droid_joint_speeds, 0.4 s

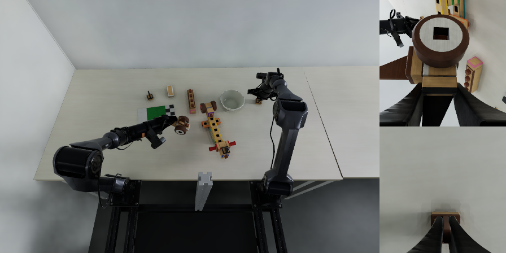R joints -3 134 -100 1 46 1, 510 -357 31, 25 -3 -97, -13 -99 0, 5. L joints -10 80 -21 67 -47 74, 273 104 178, 53 -75 -39, 7 50 -86, 31. Camera -170 16 934, 48 1 -88, 2 -100 0

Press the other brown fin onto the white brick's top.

[-0.02, -0.12, -0.06, 0.03, 0.18, -0.04, 1.00, 0.00, 0.00, 0.00, 0.00, 0.00, 0.00, 1.00]
